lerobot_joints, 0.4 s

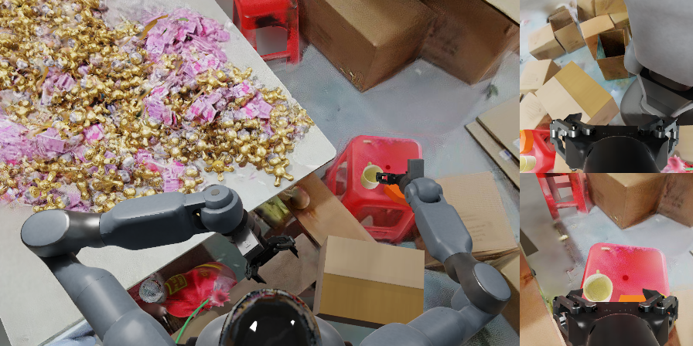R joints -18 41 -35 58 73 -27 1, 632 -429 173, 56 5 -82, 7 -100 -1, 102. L joints -23 -44 54 -126 -26 19 68, 221 -32 487, -28 -47 -84, -60 77 -23, 103. Camera 35 4 1595, 38 2 -92, 3 -100 -2
{"right_j1.pos": -17.7, "right_j2.pos": 40.7, "right_j3.pos": -34.6, "right_j4.pos": 57.6, "right_j5.pos": 72.6, "right_j6.pos": -27.5, "right_j7.pos": 1.5, "right_grip.pos": 99, "left_j1.pos": -22.9, "left_j2.pos": -43.8, "left_j3.pos": 53.8, "left_j4.pos": -126.1, "left_j5.pos": -25.6, "left_j6.pos": 19.5, "left_j7.pos": 67.7, "left_grip.pos": 100}

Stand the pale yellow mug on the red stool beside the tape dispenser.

{"done": true}
